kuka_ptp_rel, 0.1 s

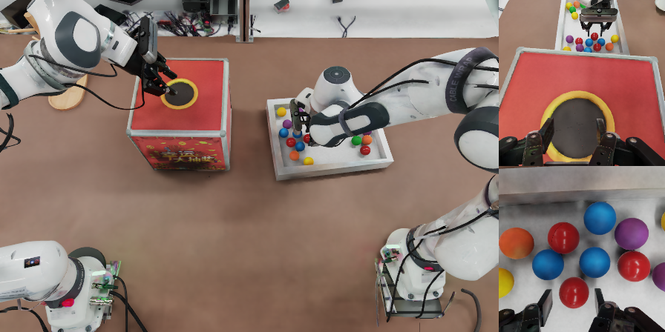R joints 35 15 -4 -137 2 153 -60, 427 -266 55, 0 -1 -100, 100 0 0, 51. L joints 7 -3 -33 -123 -43 128 89, 486 183 327, 1 -57 -82, -100 -1 0, 52. Camera -73 23 1027, 38 -5 -92, -9 -100 2

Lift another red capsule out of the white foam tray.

R: PTP_REL {A1 0.11, A2 -0.03, A3 -0.09, A4 -0.04, A5 0.08, A6 0.00, A7 -0.03}
R: GRIP(49.6)
L: GRIP(52.4)
